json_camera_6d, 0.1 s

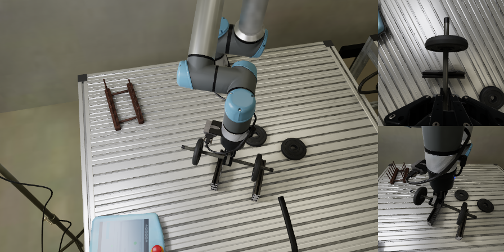R 131 107 1121, 0 54 84, 29 -80 52, 12. Camera 1126, 0 -55 -84
{"arm": {"position": [0.131, 0.107, 1.121], "rotation": [-0.957, -0.243, 0.159, 0.290, -0.805, 0.518], "gripper": 0.012}}

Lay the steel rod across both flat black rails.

{"arm": {"position": [0.149, 0.113, 1.119], "rotation": [-0.957, -0.243, 0.160, 0.291, -0.805, 0.517], "gripper": 0.000}}
